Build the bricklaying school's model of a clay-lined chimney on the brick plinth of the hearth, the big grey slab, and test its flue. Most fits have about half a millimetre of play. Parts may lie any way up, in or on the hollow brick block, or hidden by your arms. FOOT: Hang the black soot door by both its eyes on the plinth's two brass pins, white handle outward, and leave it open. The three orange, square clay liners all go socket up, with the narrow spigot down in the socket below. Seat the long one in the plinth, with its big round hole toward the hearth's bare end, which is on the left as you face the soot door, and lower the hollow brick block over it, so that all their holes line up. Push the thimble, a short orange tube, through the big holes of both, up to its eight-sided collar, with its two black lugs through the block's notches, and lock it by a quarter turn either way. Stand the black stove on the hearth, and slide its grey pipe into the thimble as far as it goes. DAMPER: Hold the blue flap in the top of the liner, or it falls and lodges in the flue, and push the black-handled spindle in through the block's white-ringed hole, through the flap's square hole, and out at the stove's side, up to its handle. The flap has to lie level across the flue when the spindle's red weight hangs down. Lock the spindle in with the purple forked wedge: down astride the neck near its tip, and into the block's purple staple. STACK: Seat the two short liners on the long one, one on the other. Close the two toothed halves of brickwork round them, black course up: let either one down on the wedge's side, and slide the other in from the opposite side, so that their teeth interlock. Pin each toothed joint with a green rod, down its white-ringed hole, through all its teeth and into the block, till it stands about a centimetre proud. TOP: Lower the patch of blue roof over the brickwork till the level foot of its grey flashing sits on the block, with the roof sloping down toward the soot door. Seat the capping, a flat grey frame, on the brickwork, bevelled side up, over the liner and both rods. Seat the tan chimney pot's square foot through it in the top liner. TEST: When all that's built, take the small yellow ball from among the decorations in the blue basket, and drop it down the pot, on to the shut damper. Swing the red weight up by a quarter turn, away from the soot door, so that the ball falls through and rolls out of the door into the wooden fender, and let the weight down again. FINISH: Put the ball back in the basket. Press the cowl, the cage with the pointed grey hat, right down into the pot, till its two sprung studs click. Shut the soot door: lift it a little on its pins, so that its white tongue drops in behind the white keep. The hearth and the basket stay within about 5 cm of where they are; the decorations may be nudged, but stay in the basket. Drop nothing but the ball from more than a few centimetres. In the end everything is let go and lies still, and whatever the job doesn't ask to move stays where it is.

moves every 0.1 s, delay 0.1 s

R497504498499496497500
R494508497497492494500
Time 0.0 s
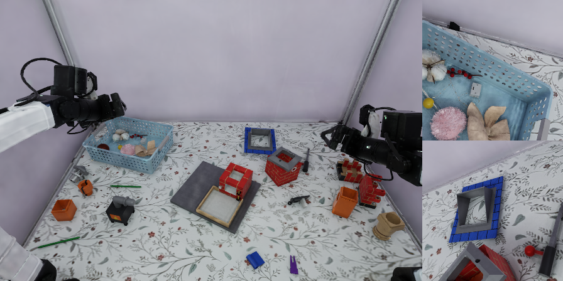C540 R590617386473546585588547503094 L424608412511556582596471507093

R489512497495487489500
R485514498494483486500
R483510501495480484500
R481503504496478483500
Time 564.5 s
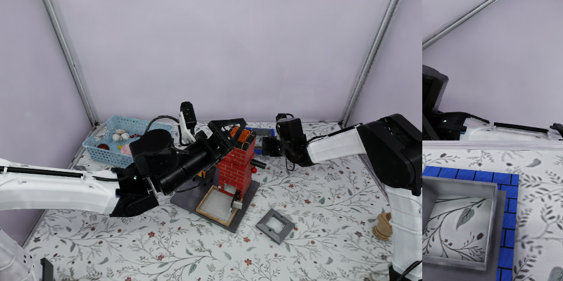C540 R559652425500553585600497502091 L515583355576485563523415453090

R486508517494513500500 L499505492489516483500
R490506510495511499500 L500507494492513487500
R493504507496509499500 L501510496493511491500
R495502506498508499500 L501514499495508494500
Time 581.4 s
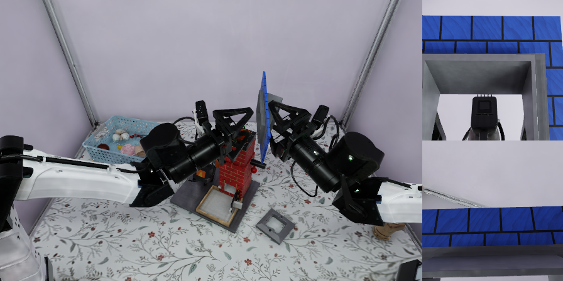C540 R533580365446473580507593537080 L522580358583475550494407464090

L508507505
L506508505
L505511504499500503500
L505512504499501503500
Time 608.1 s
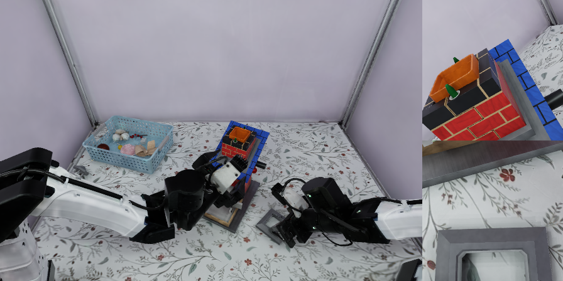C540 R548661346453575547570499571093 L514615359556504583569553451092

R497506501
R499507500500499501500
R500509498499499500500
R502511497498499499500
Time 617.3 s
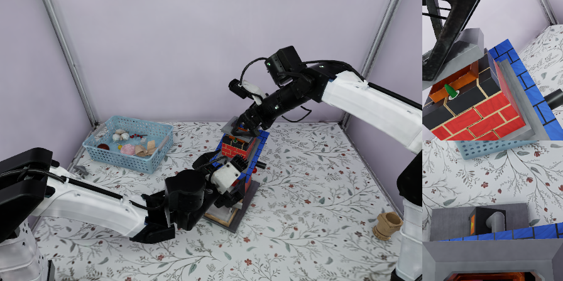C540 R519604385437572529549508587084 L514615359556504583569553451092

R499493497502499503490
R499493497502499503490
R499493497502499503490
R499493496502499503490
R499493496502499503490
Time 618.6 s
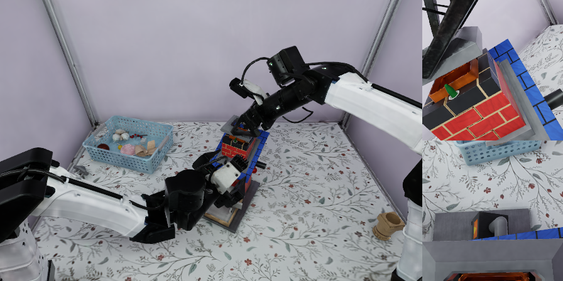C540 R519602384435570530548508588084 L514615359556504583569553451092

R500501500
R500503500
R501505500
R501507499
R501510499
R501511500
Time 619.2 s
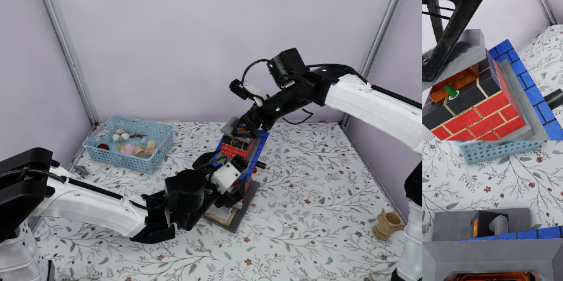C540 R519604384435570530548508588084 L514615359556504583569553451092

R501511500499500499490
R501509500
R499506498
R496506496
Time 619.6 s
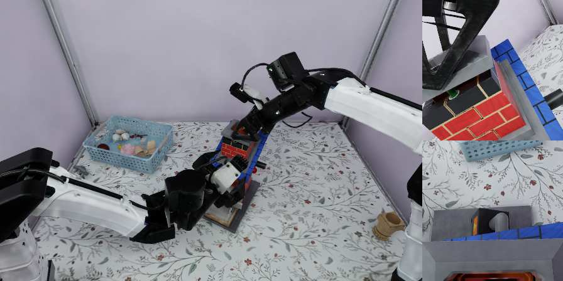C540 R519606383434570529547508588084 L514615359556504583569553451092

R495505495498499499490
R496505495
R496505495
R496505496
R497506497499500496490
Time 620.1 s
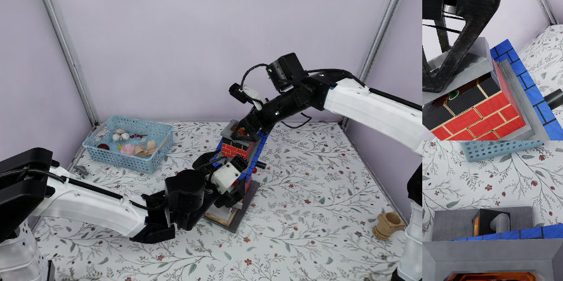C540 R519606383434569529547508588084 L514615359556504583569553451092

R497507497500500493490
R498508498501501491490
R499508499501501489490
R500512500500501490490
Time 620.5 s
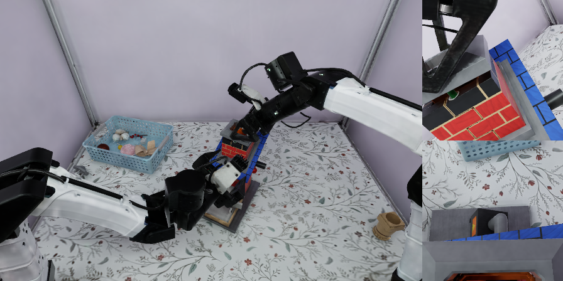C540 R518605383436570531548505588084 L514615359556504583569553451092

R502517502499501490490
R503522503498501491490
R503522504498501492490
R501521504497500493490
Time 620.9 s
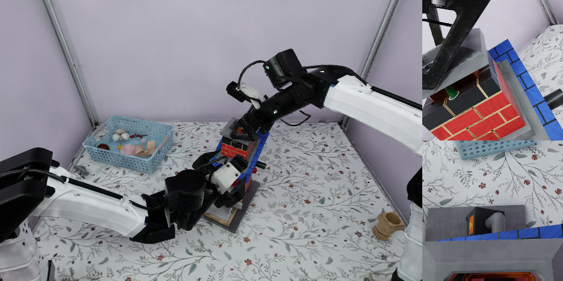C540 R518604382438572533548501588084 L514615359556504583569553451092

R501520503497500493490
R500520503497500494490
R500519503497500494490
R500516503498500495490
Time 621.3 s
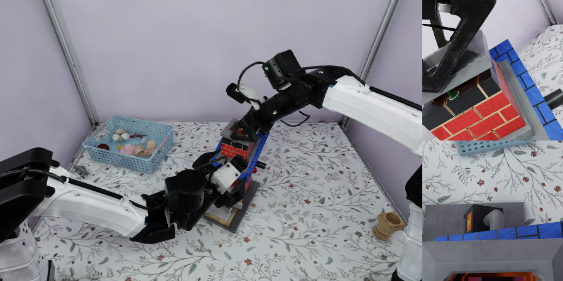C540 R519605383440573533548501588084 L514615359556504583569553451092

R501511500498500496490
R501505499
R501505499
R501505499
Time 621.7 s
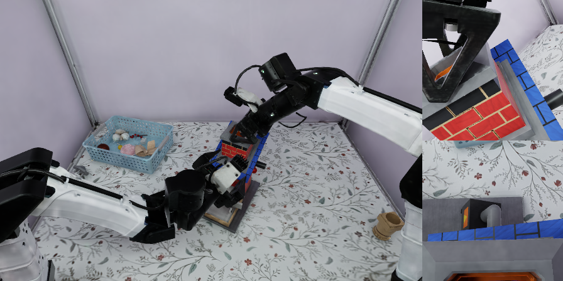C540 R518608383442575532548500588084 L514615359556504583569553451092

R501504499
R501504499
R501504499
R501504499
R501504499
R501504499
R500504499
R500503499499500500514 L499507499495501502500
R500501500500500500510 L498515497490502504500
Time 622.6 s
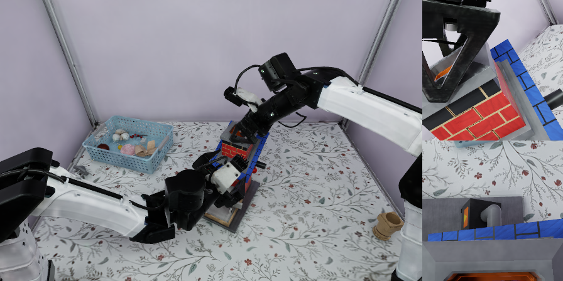C540 R518608383442575532548500588084 L514615359556504583569553451092

R500501500500500500509 L492516495484502504500
R500496501 L488509492480503502500
R502491499502500502500 L480493489477502496495
R505489496501500501500 L475481489475501491495
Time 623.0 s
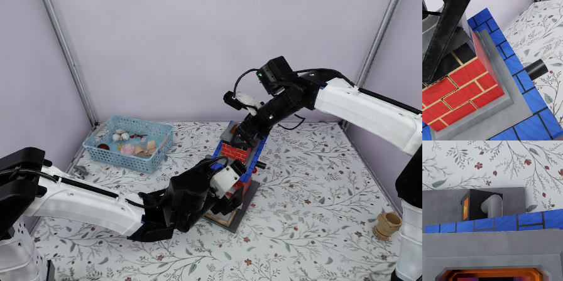C540 R519611383444578529548502588092 L513621357557518580565549442092

R511483493 L472480490474499488493
R517477491500500501500 L471484490473498488500
R523468490501502501500 L474492489472498488495
R527458487502503502500 L475495488471497488500
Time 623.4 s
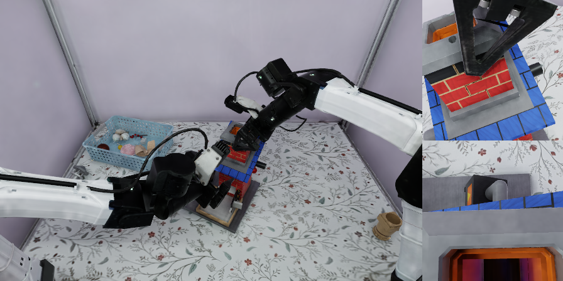C540 R521613380447581525548504588092 L506613353560528575570526434084

R532451486502505502500 L478495489472496487495
R536448485502507502500 L480494489472496486500
R541450484501510501500 L483493490473495485495
R545457482499512499500 L485492490473495485500
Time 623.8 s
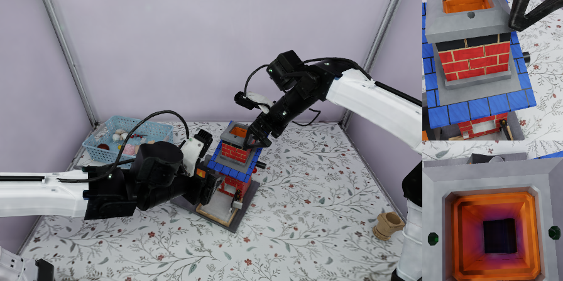C540 R529607377451584524552506585092 L500611350562538568574499433079

R549465480498513498500 L488491491475494485495
R551469480498514498500 L490490491477494486500
R544473482499513499500 L492492494481495488500
R544477482499513499496 L494491495482495489500
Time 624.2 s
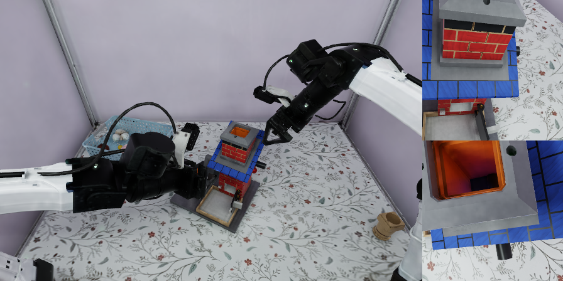C540 R541601373458588524560507580092 L498608348565545562575474440073

R545484482498513499500 L495490496483495489500
R545489482498513498500 L495488496484495489500
R547495482498513498500 L496486497484495488500
R547497482498513498500 L497485497484495488500
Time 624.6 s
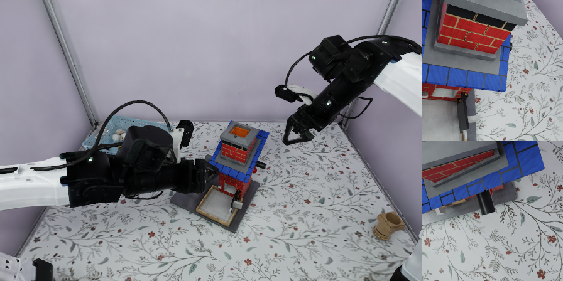C540 R554599369465591523568508572089 L498607346566548557575458449073

R546500482498512498500 L498484498485495488500
R545502483499512497500 L499483498485496488500
R544505483499511497500 L500484498484496488500
R543508482499511496500 L501484499484495489500
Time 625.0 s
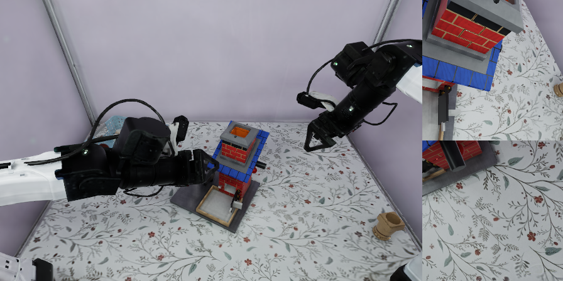C540 R567602364471593521577509563089 L498603346569549554572443460073

R544509483499510496500 L503484499484495489500
R543511484500510496500 L504485499484495489500
R543513484500509496500 L505489501483495490500
R530507489502506497500 L503496502487497494500
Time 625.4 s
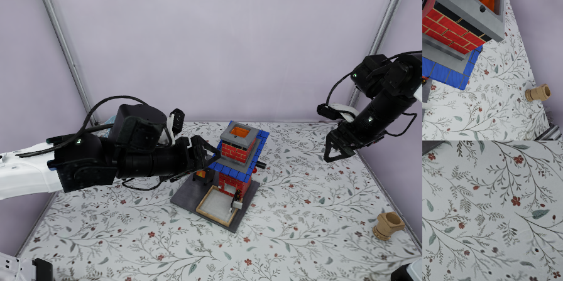C540 R580608359478596518584509553089 L500596346572547551565430472073

R529507491502505497500 L504494502487497494500
R530510491502505496500 L504492502486497494500
R537516488500507495500 L506487502485496492500
R530510492502506496500 L504491502488497494500
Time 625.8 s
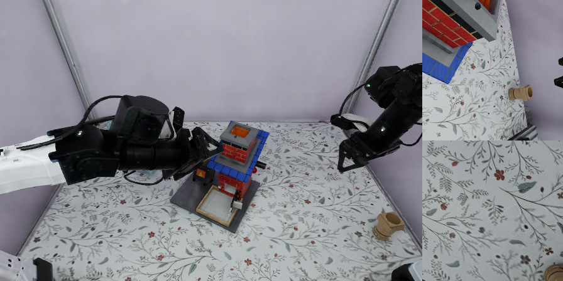C540 R589613355483598514588508547089 L502593346574548547560422484073

R529509494503506496500 L505491502488497494500
R531511494503506495500 L506490503488497494500
R538517491502508494500 L508485505487497493500
R531511494504507495500 L505489505490497494500
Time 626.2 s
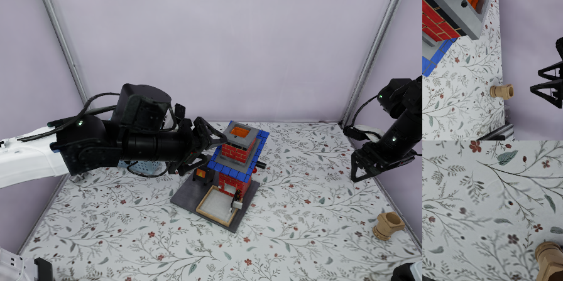C540 R598619352488599509591507540089 L504588347576547544554416494073

R530512495504506495500 L505489505491498495500
R531513496504506494500 L505490505492498496500
R538518493502508493500 L507486506493498495500
R531513496503507494500 L504490505495499496500
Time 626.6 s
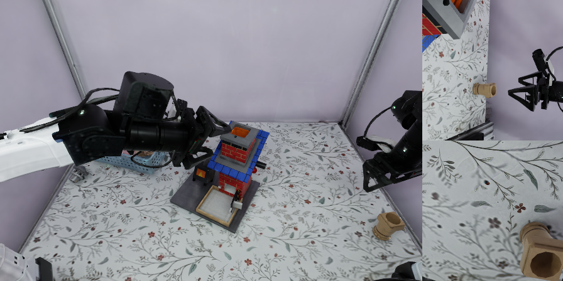C540 R607625348493600506595505532089 L507584348578545543549413503073

R529514497503507494500 L502493505497499498500
R526514497504506495500 L501495505
R526517495503507495500 L501494505499499499500
R524513496503507496500 L500496505
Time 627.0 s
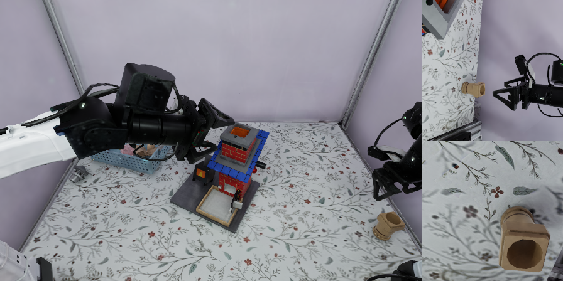C540 R615631345497600502597503524089 L508580349579544542546411506073

R518510499504505496500 L499499504
R514509499504504497500 L499500504
R511510498503503497500 L499500503
R510509498503503498500 L499501503
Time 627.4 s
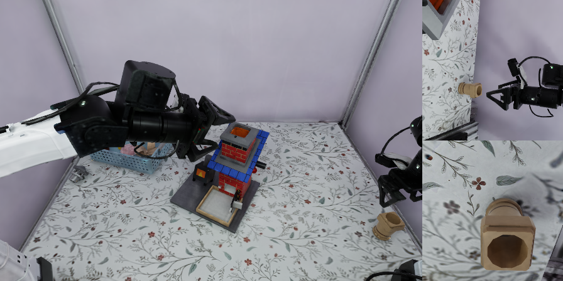C540 R620635343498600500598502519089 L508580349580543542545411507073

R509507499503502498500 L499501503
R508505500504502498500 L499501503
R506505499503502498500 L499500502
R504506498502501498500
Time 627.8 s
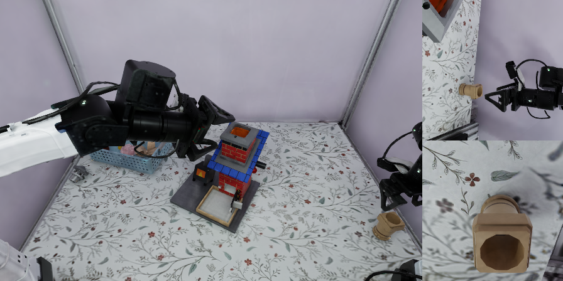C540 R621638342498600499598502517089 L508580350579544543545411507073

R503506497
R503504498502501498500
R503502500503501498500
R504500501504501498500
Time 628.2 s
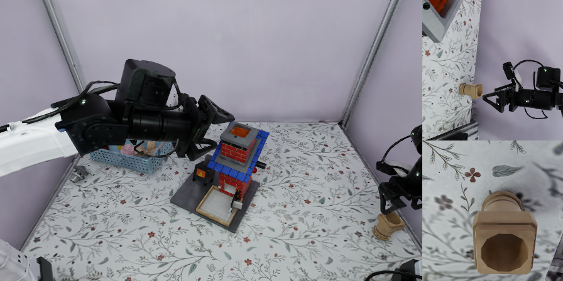C540 R621639341498600497599503517089 L508580350579544542545411508073

R504500502504501498500
R504500501504501498500
R503499501504501498500
R503499501503501499500
R503497501503501499500
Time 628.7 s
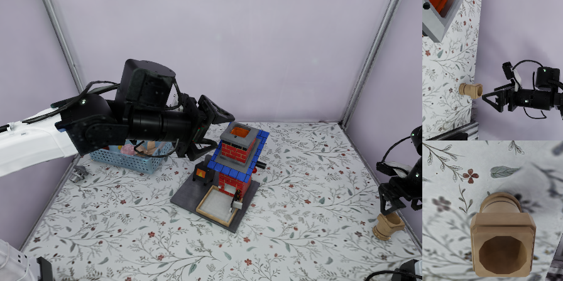C540 R621640341498600498599502517089 L508580350579544542545411508073

R502498501
hold
hold
hold
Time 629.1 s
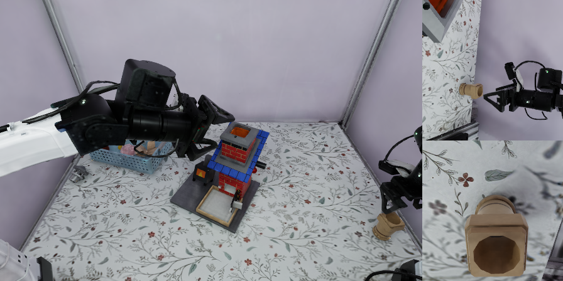C540 R622639342499600501599500516089 L508580350579544542545411507073

hold
R502504506502499499500
R504508512505499498500
R505517511505499498500
R505523510504500499500
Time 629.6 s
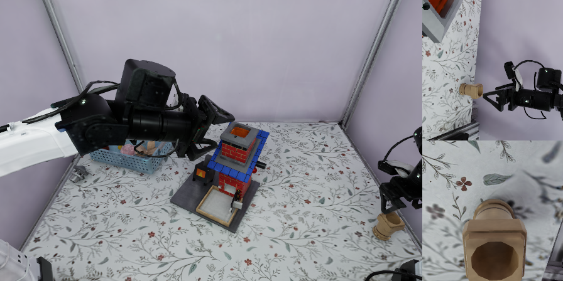C540 R622641343500600502599500516089 L508580350579544542545411507073

R504527507503500499500
R504526507503501499500
R504520508
R503517506501500500500
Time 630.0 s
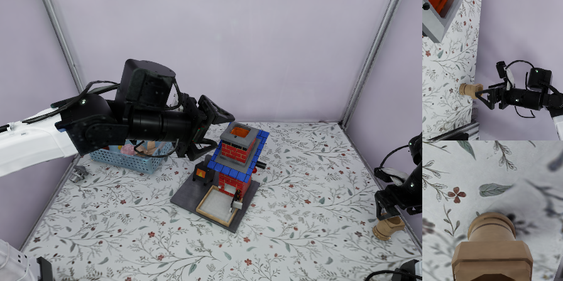C540 R623649343501600504599499516089 L508580350579544542545411507073

R502515505
R501516501
R500515500498500501500
R500512501
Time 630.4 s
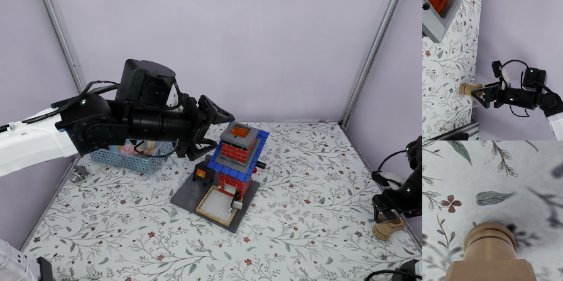C540 R623653343501600505599498517089 L508580350579544542545411507073

R500510500498501501500
R499510497497501501500
R498511495496501502500
R499509497496501502500
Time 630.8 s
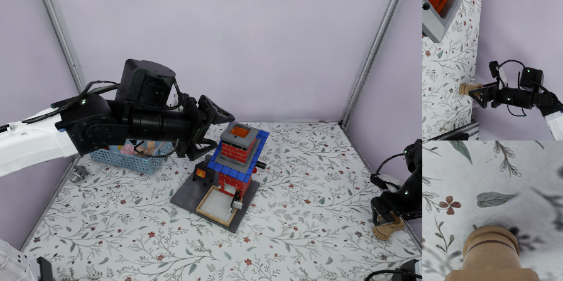C540 R623655342501600504599499517089 L508580350579544542545411507073

R499507498497501501500
R500505500
R500503500
R500503500
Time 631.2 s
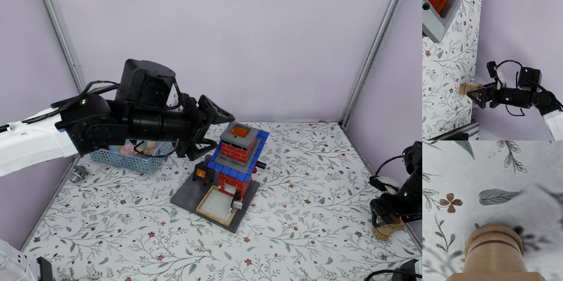C540 R623656342500600502599500517089 L508580350579544542545411507073

R500503499
R500503499
R500502500
hold
hold
